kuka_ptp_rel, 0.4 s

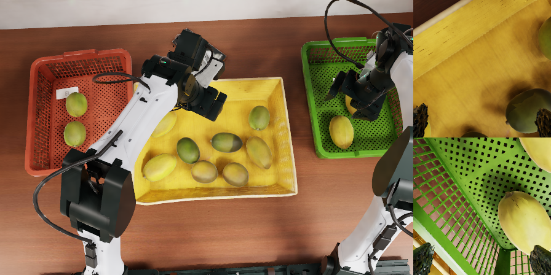R joints -16 119 103 -74 -13 17, 397 -319 117, 5 22 -97, -53 -82 -21, 78. L joints -25 118 101 -55 10 6, 415 25 135, 21 -29 -93, -56 -82 13, 83. Camera 41 24 898, 35 0 -94, -4 -100 -1

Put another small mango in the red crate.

R: PTP_REL {A1 2.56, A2 -3.56, A3 -3.85, A4 1.68, A5 -1.38, A6 9.82}
R: GRIP(81.3)
L: PTP_REL {A1 -3.77, A2 5.41, A3 7.40, A4 -1.80, A5 2.99, A6 2.36}
